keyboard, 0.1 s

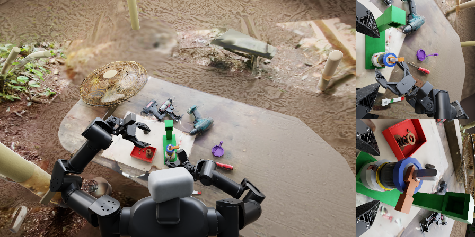R -15 1281 564, -44 57 69, 84 -1 54, 83. L -133 1061 567, 76 64 5, 7 0 -100, 84. Camera 1357, 2 83 55, 100 -2 0

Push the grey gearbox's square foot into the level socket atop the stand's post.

R> f2 e1 x1
